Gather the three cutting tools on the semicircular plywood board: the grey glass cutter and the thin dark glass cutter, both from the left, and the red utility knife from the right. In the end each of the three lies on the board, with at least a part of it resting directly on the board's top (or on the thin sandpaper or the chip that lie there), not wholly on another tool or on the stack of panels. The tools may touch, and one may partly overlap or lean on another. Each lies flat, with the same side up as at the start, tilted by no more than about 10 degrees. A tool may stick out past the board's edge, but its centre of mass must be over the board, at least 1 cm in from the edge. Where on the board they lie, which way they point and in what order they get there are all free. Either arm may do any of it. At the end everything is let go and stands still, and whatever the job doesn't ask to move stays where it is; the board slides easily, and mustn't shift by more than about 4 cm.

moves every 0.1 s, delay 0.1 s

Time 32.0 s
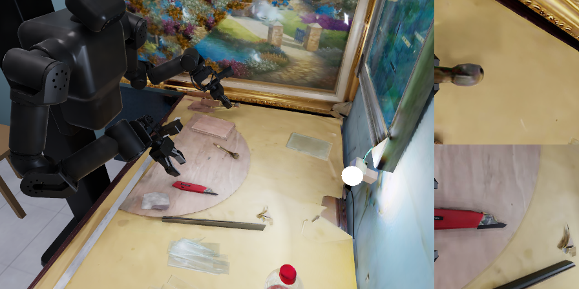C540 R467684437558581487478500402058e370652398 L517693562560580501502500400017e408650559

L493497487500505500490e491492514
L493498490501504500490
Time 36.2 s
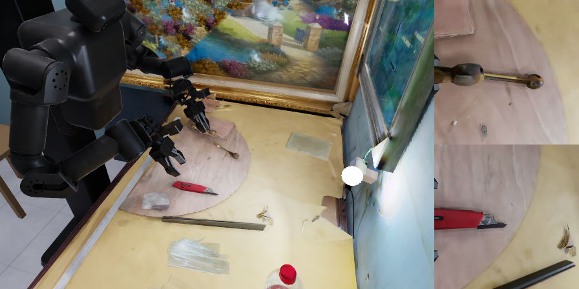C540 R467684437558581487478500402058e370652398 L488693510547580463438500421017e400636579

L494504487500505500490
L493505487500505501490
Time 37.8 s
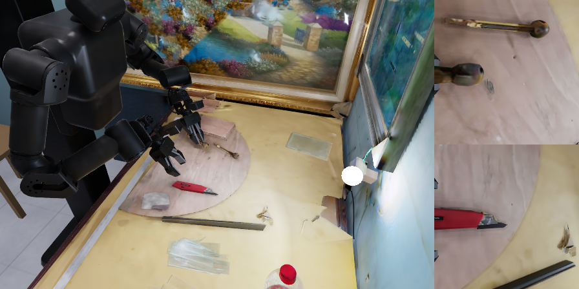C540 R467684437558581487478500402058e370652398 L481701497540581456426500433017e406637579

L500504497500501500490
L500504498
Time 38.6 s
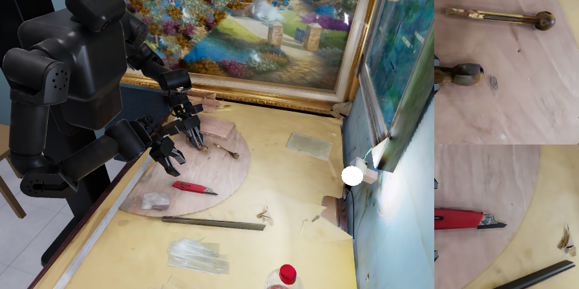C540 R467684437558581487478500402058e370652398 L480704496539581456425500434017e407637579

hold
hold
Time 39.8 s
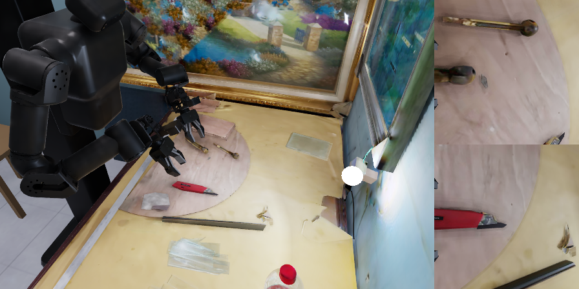C540 R467684437558581487478500402058e370652398 L479695498544575451425500433046e401631583

L475464528494501495500
L483479519497500498500
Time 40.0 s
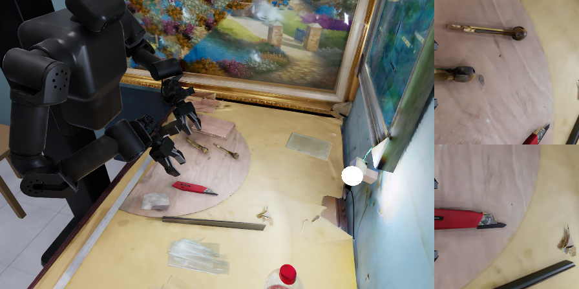C540 R467684437558581487478500402058e370652398 L475687502547570446425499434046e394623588

L492496510
hold
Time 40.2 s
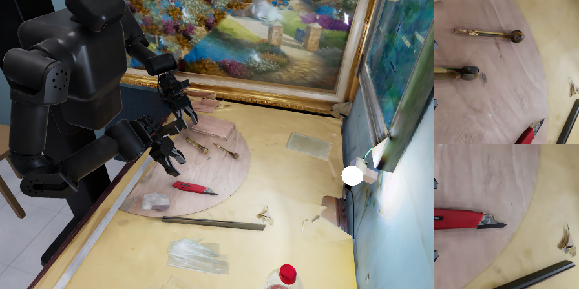C540 R467684437558581487478500402058e370652398 L472684505547569445425499434046e389616590

hold
hold
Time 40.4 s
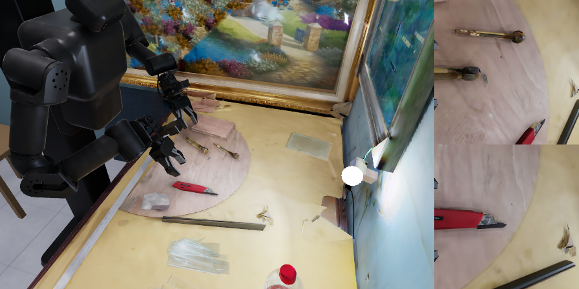C540 R467684437558581487478500402058e370652398 L472684505547569446425499434046e389616591

hold
hold
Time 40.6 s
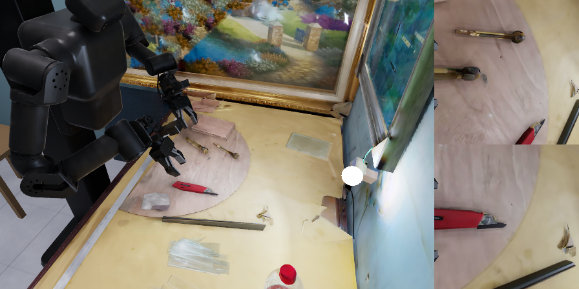C540 R467684437558581487478500402058e370652398 L472684505547569446425499434046e389616591

hold
hold
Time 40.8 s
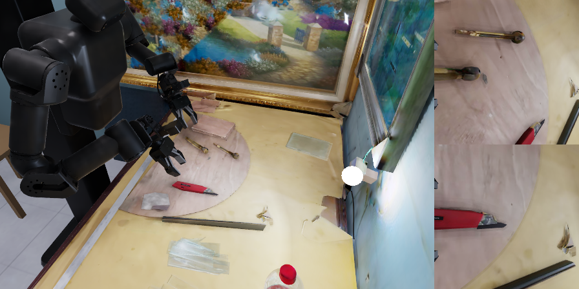C540 R467684437558581487478500402058e370652398 L472684506547569446425499434046e389616591

hold
hold
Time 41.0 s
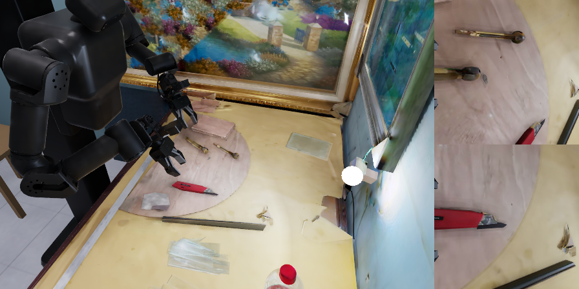C540 R467684437558581487478500402058e370652398 L472684506547569446425499434046e389616591

hold
hold
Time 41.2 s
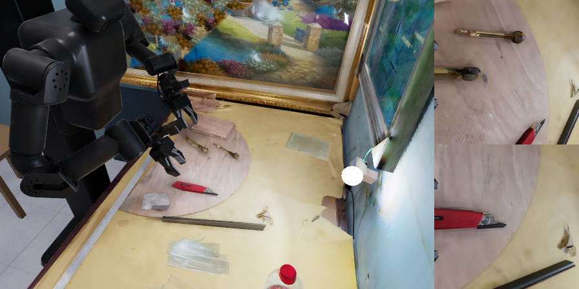C540 R467684437558581487478500402058e370652398 L472684506547569446425499434046e389616591

hold
hold
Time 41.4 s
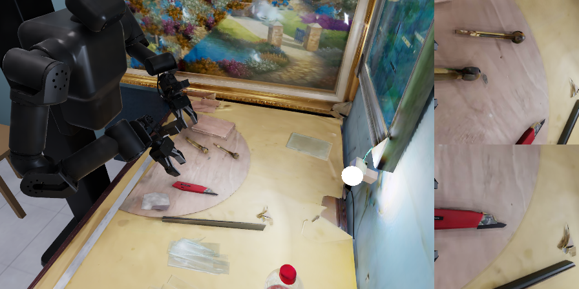C540 R467684437558581487478500402058e370652398 L472684506547569446425499434046e389616591

done
